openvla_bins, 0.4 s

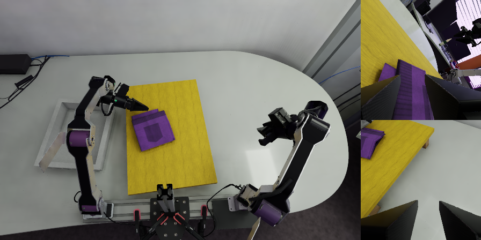R 304 29 815, -34 -4 94, 80 -53 27, 31. L -154 -53 963, 92 25 29, 25 19 -95, 36. Camera 1004, 1 -46 -89

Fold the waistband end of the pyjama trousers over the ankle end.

128 128 128 128 128 128 90 125 127 127 127 127 127 104
